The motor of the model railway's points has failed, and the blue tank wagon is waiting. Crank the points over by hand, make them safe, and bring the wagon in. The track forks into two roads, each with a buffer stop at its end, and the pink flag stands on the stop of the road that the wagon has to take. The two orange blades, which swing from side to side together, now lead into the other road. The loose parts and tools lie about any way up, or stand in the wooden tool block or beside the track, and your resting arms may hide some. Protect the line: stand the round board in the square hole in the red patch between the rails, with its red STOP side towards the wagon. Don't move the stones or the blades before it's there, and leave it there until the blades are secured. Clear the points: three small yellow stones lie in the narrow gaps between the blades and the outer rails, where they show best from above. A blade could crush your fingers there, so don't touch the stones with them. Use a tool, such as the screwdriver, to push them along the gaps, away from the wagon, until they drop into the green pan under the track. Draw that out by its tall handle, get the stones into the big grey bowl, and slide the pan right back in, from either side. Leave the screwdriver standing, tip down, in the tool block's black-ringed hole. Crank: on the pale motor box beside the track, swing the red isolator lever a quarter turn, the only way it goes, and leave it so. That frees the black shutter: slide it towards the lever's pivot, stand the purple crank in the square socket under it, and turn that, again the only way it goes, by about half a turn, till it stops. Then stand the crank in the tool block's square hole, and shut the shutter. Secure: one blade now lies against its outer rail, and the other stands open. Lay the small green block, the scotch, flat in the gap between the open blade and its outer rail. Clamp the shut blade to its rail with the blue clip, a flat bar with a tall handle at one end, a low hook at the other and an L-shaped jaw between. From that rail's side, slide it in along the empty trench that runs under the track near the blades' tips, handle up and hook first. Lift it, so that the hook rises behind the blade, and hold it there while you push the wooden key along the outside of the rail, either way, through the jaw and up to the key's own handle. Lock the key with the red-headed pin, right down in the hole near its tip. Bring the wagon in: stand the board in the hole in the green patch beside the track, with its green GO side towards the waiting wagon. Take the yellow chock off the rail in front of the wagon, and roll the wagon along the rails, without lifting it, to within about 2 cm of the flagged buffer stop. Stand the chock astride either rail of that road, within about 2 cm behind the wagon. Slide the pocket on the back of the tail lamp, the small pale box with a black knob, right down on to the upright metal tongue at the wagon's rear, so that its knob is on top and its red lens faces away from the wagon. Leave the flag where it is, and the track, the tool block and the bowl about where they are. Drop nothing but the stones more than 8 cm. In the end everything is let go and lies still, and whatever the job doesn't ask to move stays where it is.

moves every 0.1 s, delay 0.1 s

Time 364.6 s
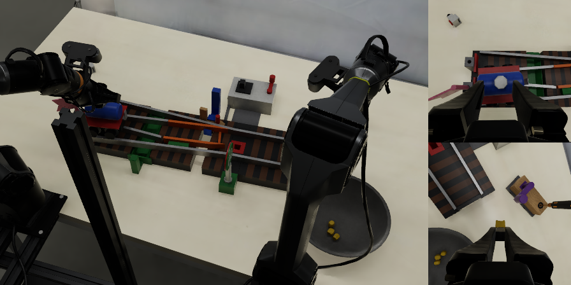C551 R563696425495594534570479568012 L427703441515583553597498476040

R467508502499496501490 L494487508497495501500
R460508502498495502490 L491485512496493500500
R470507502499496502490 L493489509496495500500
R470507502499497501490 L492497515495493500505
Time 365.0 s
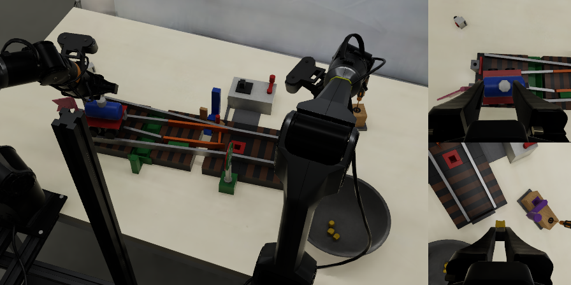C551 R550697426491594532565481574012 L425698444513584552598496482040

R466508502498496501490 L490502523493491501505
R460508503498495502490 L489504530492489500500
R470507502499497502490 L494502523494493499500
R470507502498497502490 L494504524495493499500
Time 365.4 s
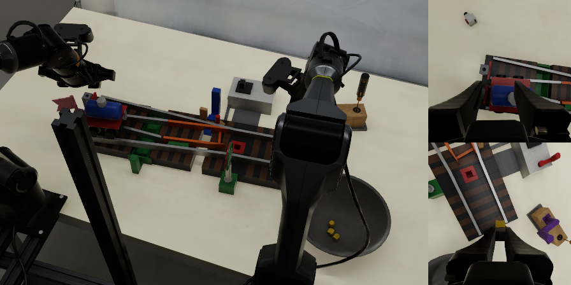C551 R540699426488595530561483578012 L422699450507588547600496492044

R466508502498496501490 L494506528494492499500
R460509503498495501490 L492508533494490499500
R469509502498497501490 L495506526496492499500
R470510503498497502490 L495507527495492498505
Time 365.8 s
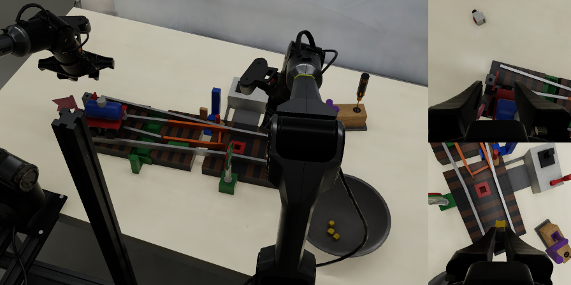C551 R528699427485595527556485581012 L419701458503591541600495503044

R467511503497496502490 L493509531494491498505
R461512504497495502490 L491511535493490498500
R469509504498496501490 L493509525495492499500
R469508505498497501490 L493511524494492499500
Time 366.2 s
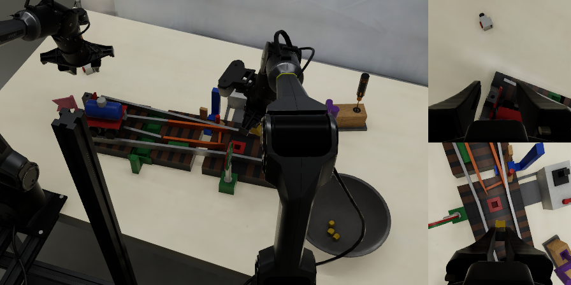C551 R516702427482595524551489585012 L417704468501593536599494513049

R466509505498496501490 L492513527493491499500
R461510505498495502490 L491515532492489499500
R470509504498496502490 L492512524494492500500
R469508504498496501490 L492513524494492500506
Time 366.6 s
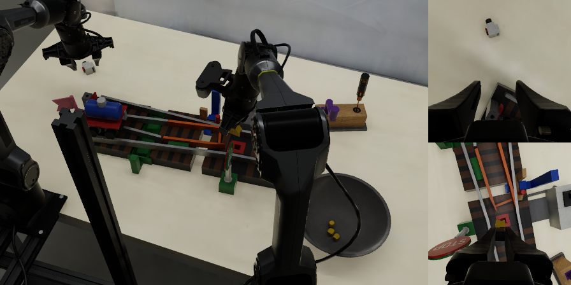C551 R504703428479596521545491589012 L414709478499596528597494524049

R465508505498496502490 L491515527493491499506
R458509504497495502490 L491517531493489499500
R469509502497497501490 L493513522494491499500
R468510501496497501490 L493515522494491499500
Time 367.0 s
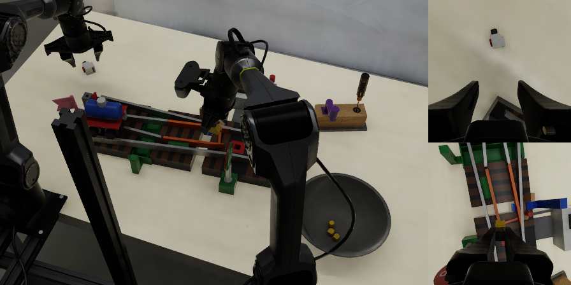C551 R493704430477595519540491591012 L412713486497597523595495532055

R465510501496496501490 L492517524493490499500
R460511502496495502490 L491521529493489498500
R469510500497496501490 L493516520494491499500
R469510500496496501490 L494519517495492499500
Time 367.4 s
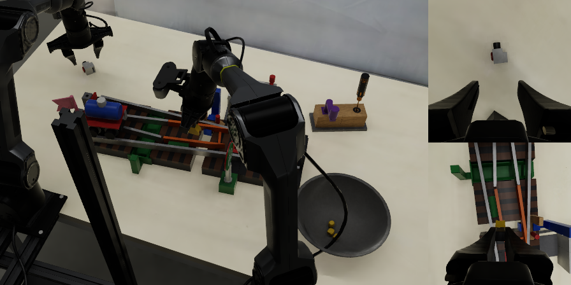C551 R482706431475596516535494594012 L410719495496599517591497541055

R464510501496496502490 L494524518495493499500
R459510502496495502490 L494529520495493499500
R468509499496496502490 L496523514496494499500
R467510498496496502490 L497512507497496500500
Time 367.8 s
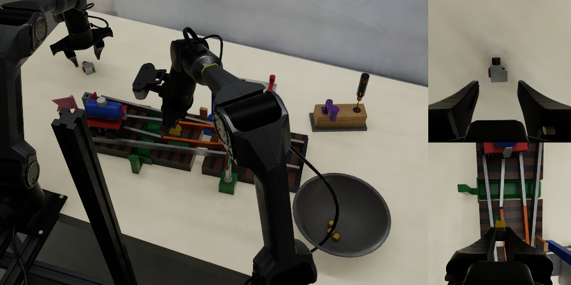C551 R470708433473596513529495596012 L408727502496599512588498547055

R463510499495496502490 L499503502499497500500
R460511501495495502490
R467510499496496502490
R472511498496497502490
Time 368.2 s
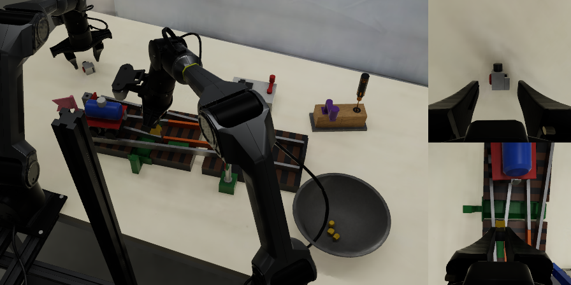C551 R459710434471595510523497597012 L407729503496599511587498549055

R476511497496498502490
R479510498496498501490
R481510498496499501490
R484509498497499501490
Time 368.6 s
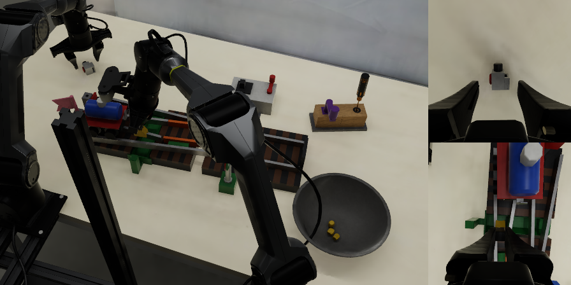C551 R451712435470595507519499598012 L408729503496599511586498550055

R487508497497499501490
R489508497497499501490
R489507498497499501490
R489507498497500501490
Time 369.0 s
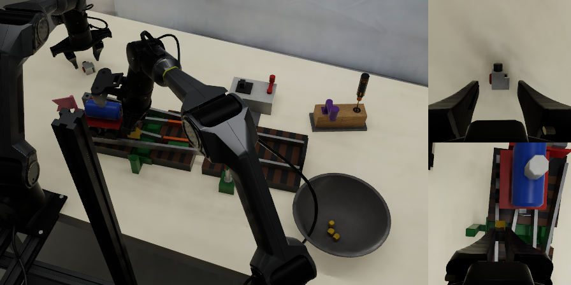C551 R448713435470595506517500599012 L408729503496599511586498551055

R489507497497500501490
R492507496497500501490
R495506496497500501490
R497505497
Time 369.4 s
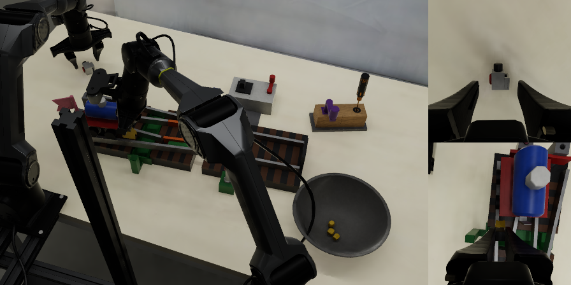C551 R445714435469595505516500599012 L408729503496599511586498551055

R498505497
R498505497
R498505497
R499504498
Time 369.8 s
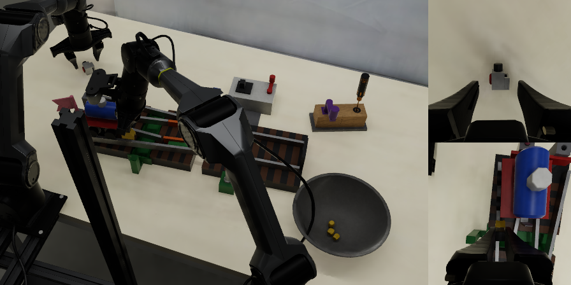C551 R444715435468595504516501599012 L408729503496599511586498551055

R499503498
hold
hold
hold
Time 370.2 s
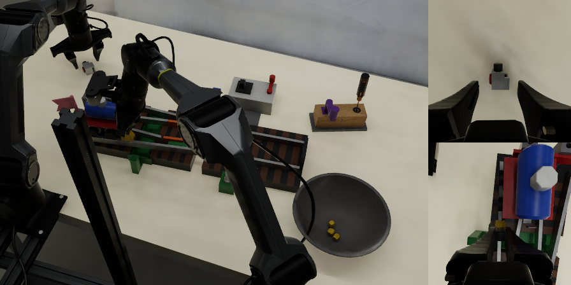C551 R444715434468595503516502599012 L408729503496599511586498551055

R500502501 L501508501
R500503501 L501514501
R500503500 L501515501
R500504500 L501515502
R501505500 L501514501
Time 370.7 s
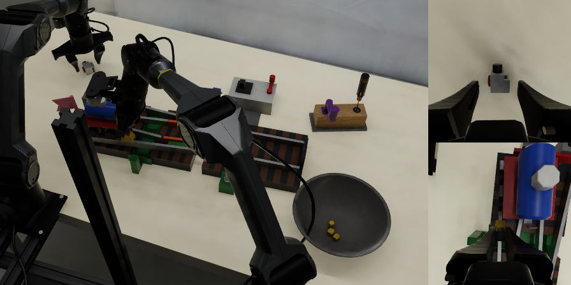C551 R444716434468595503516503599012 L408732503496599510586499551055

R501505500 L500513500
R501506500 L500511500
R500507500 L500510500
R500509501 L500510500
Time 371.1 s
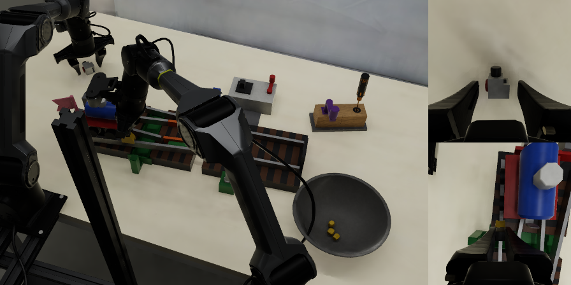C551 R445717434469595502516504599012 L408736504496599510586498551055

R500509502 L500508499500500500488
R500509502 L499506499500500500488
R500507501 L499504499500500500488
R500506500 L499503499500500500493
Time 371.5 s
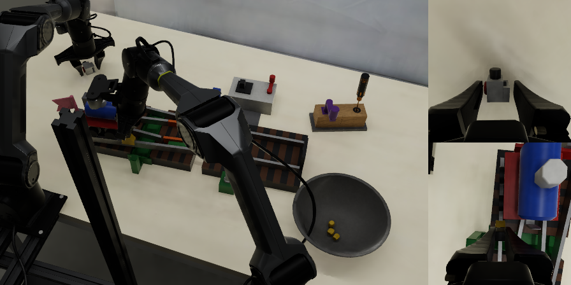C551 R444718434469595502517503599012 L408737504496599510586499551042

R500504500 L499503499
R500504500 L499503499
R500503500 L499503499
R500503500 L499502499
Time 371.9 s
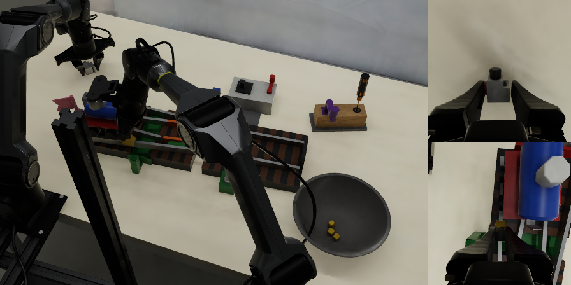C551 R444719434469595502517503599012 L408737503496599510586498551037

R500502500 L500501500500500500463
L500500500500500500463
L500500500500500500471
L500501500500500500471
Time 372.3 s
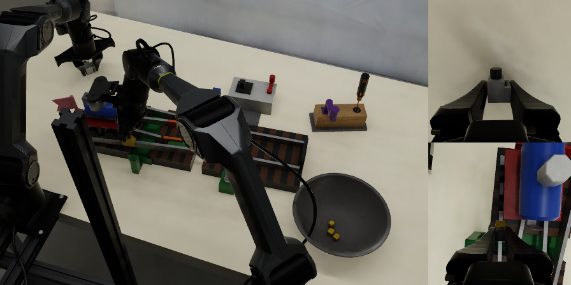C551 R444719434469595502516503599012 L408737503496599510586498551031

L500501500500500500471
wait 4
R500500500501500500514
R500501500501500500511
R500501501500500500507
R500497501
R500497501
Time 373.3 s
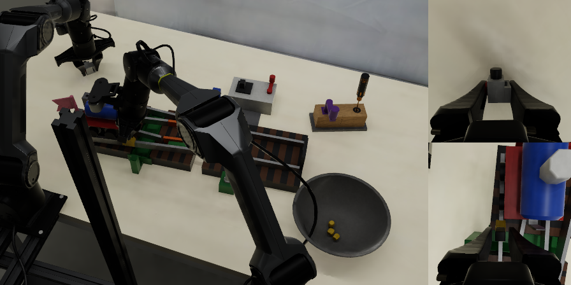C551 R445720434469595502517503599022 L408737503496599510586498551031

R499497501
R501490500 L500492500
R503483499 L500483500
R505480497 L503473494502506501490
R507476498 L507463489503512502490
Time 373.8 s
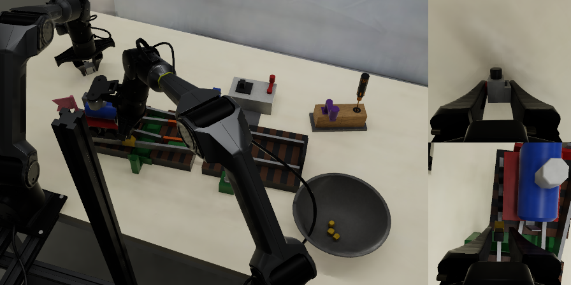C551 R444718434468595503516503599022 L408737503496599510586498551031

R515475501506500498500 L511462484505519503490
R524477504512499497500 L513467481506524503490
R519486505517494497500 L513473479506526504490
R509495507521489498500 L513475481507526504490
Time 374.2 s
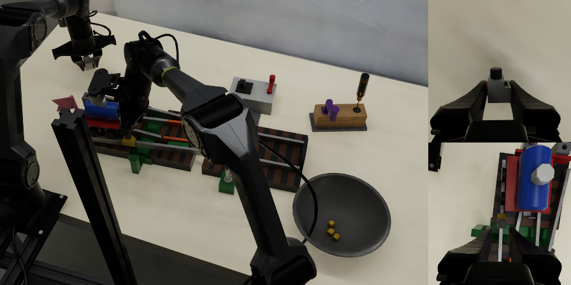C551 R449710433469595509513495599022 L411727496497599515595498530031

R496500504521485499500 L513476483508526504490
R488502500521483499500 L513477483508526504490
R488499498521483498500 L514478483508526504490
R491496499522485498500 L514478483508525504490
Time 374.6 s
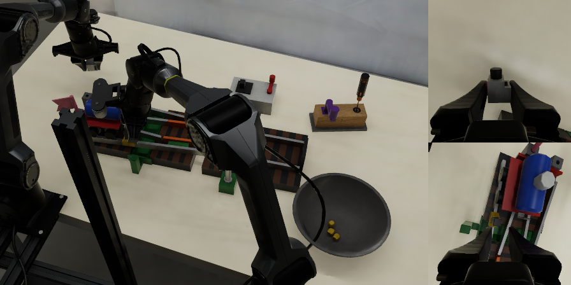C551 R446712433467591524496474596022 L414722489499598522600500503031

R499491499523487498505 L514479483508525504490
R505488499524488498505 L513479482508526504490
R511485497525489498500 L513480482508526504490
R514484495525489498500 L514481482508526504490
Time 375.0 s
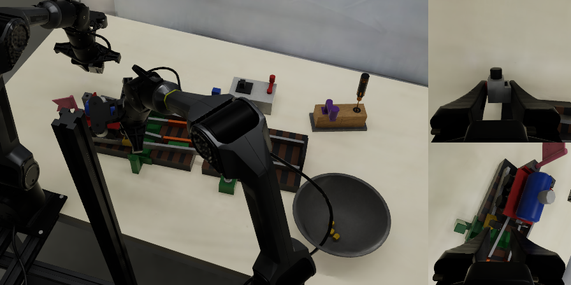C551 R447710431465586538483455587027 L417718483502596528598504479031

R516483495524488500500 L515481482508525503490
R515483496523487501500 L515481482508525503490
R512485498521484502500 L516481481507525503490
R510487500519483503500 L516482481507525503490
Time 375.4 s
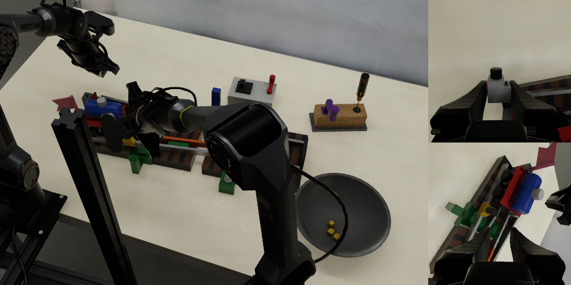C551 R452706429460575553470435569027 L419714477507594533588510453031

R507489503518481502505 L516483480507525502490
R504490503517480502505 L516483480507525502490
R502492503515478501500 L516483480508525502490
R502493502514478501500 L517483480508525502490
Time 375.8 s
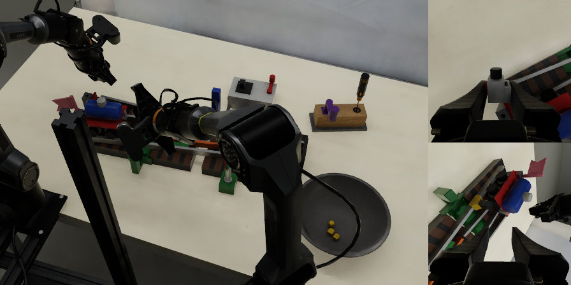C551 R455704430447563557459422548031 L423710470514592536571516432031

R502492500514478501500 L517483480507524502490
R503493499513478501500 L516483480507524502490
R505493498513478501500 L516484479507525502490
R507492497513478501500 L516485478507525502490
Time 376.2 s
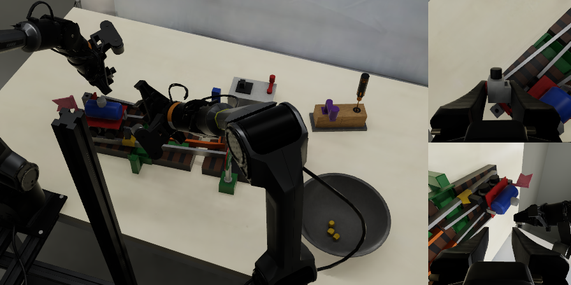C551 R456699432433553552452416523031 L427706465521590538550523416031

R509488494513478501500 L516485477507525502490
R511484492513478501500 L516485477506525502490
R516475492513480501500 L515486478506523502490
R519469491513482501500 L513487478505522502490
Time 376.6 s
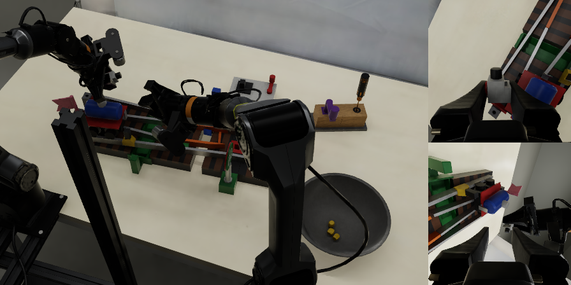C551 R459695431421545542450413499031 L431703459529588537524531408031

R518471492511486500500 L510489482504517502490
R502481484507483500500 L511489480504519502490
R487492476503479500500 L513488478504521502490
R487498479501483500500 L515487475505524503490
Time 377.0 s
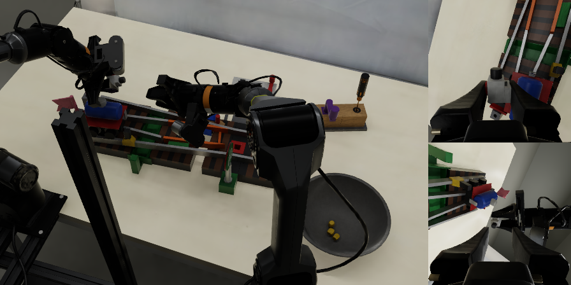C551 R463687429414540533453414479031 L434700454534587536504536407031

R493502487499490500500 L515487474505525503490
R497503493498496500500 L514487474505525503490
R498503496 L514487474505525502490
R499502497 L514487473505525502490
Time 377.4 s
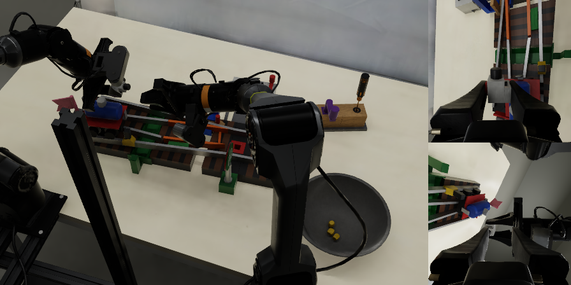C551 R461686425411539524455415473031 L439697448540586530475542413031

R499502497 L515487473505525502490
R499502498 L510489481503517501490
L510489483503516501490
L510487484504516500490
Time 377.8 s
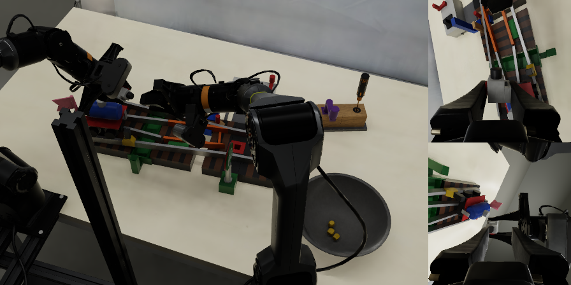C551 R461686425411539523455414474031 L442695443543587525457544421031

L511486484504516500490
L508487488503511499490
L508488490502509499490
L507488490502509499490
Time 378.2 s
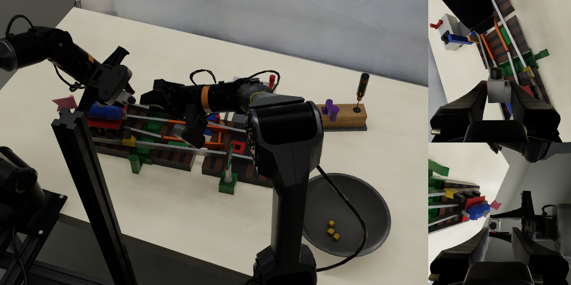C551 R461686425411539523456414474031 L445694439545587522445546430031

L508488489502510499490
L508488489502510499490
L508487489502510499490
L507488490502509499490
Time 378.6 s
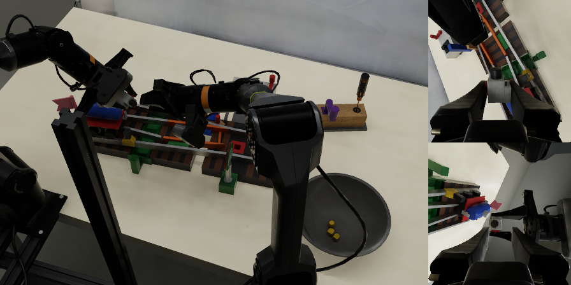C551 R461686425411539523456414474031 L447693437546587519438546437031

L505489493502507499490
L504490495501504499490
L503490496500503498490
L503490496
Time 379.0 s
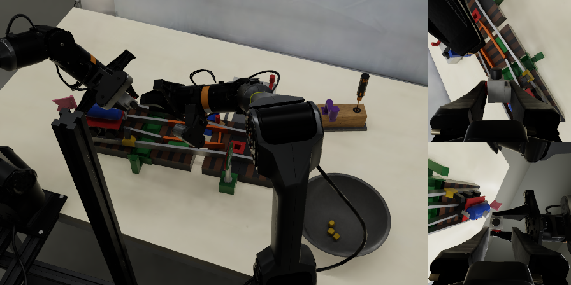C551 R461687425411539523456414474031 L447692436546587518435547440031

L503491497
L502493498
L501496499
L500498499
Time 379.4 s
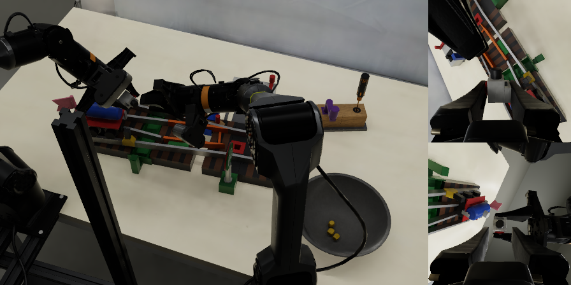C551 R461687425411539523456414474031 L448690435548586517435548441031

hold
hold
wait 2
R495502501
R490504502
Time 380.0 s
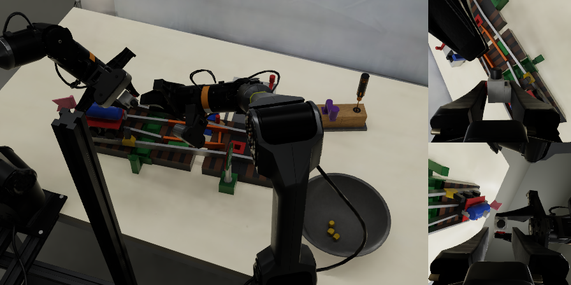C551 R460687425411539522456414474031 L448690435548586517435548441031

R488505503
R492504505
R494503506
R495502506501503500500
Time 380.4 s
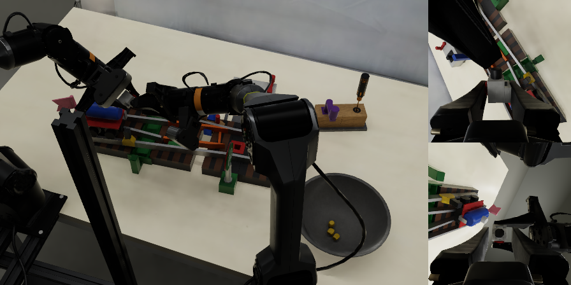C551 R456688424410540520456414474031 L448690435548586517435548441031

R494502507501503500500
R494502506
R495502506
R495502506
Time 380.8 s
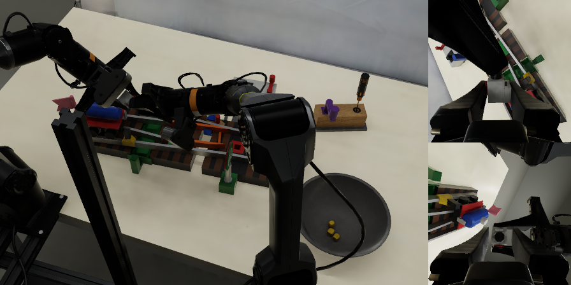C551 R454689424410540520456414474031 L448690435548586517435548441031

R497501506500503500494
R499500506501503500494
R501500505
R501500505
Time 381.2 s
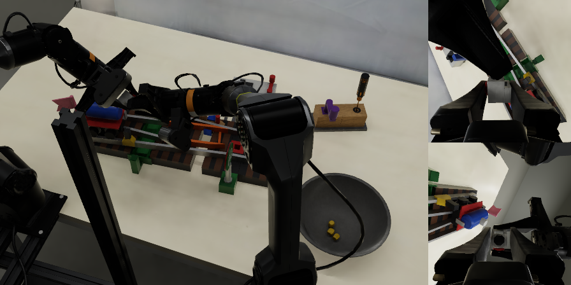C551 R453690425410539521456414474026 L448690435548586517435548441031

R501500505
R502500504
R501501503500501499493
R501501502500501499493
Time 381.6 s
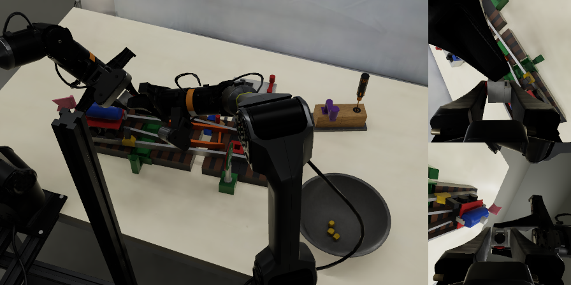C551 R453690426411539522456414474024 L448690435548586517435548441031

hold
hold
hold
hold
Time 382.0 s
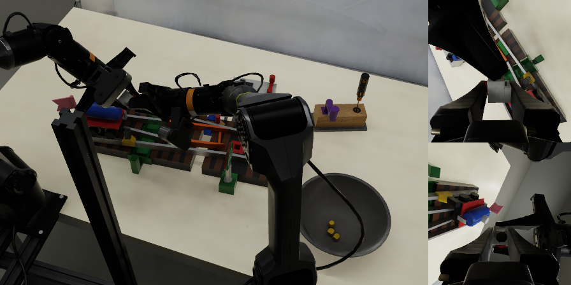C551 R453690426411540523455414475020 L448690435548586517435548441031

R500499500500500500481
R500499500500500500481
R500501500500500500489
R500501500500500500489
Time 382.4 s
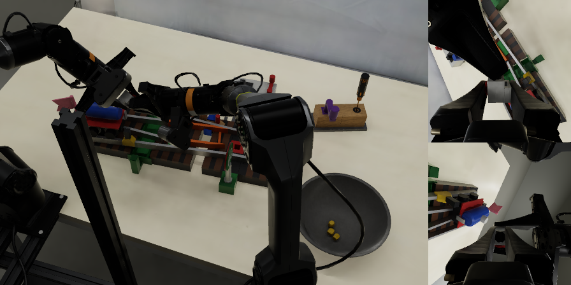C551 R453689426411540523455414475013 L448690435548586517435548441031

R500500500500500500489
R500500500
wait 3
L500500501500500500518
L500500501500500500518
L500500500500500500514
hold
hold
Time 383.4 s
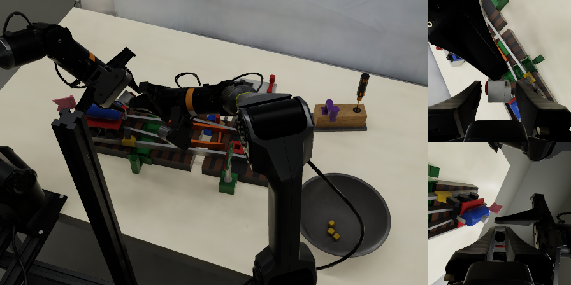C551 R453690426411540523455414475013 L448690435548586517435548441047

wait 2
L496494499
L491487499500499501500
L488482497
L486481496
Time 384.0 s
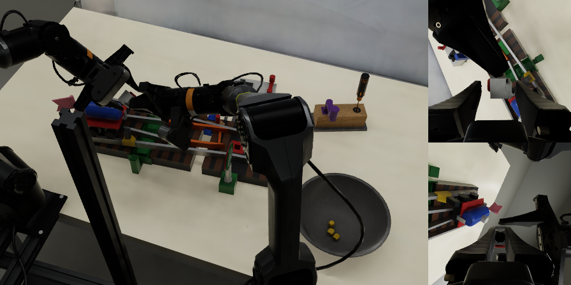C551 R453690426411540523455414475013 L447686435549586517435549441047

L488483510499495500500
L491484524498490498500
R504500504498506501490 L492493536494486497500
R508499508496512501490 L493503540489485497500
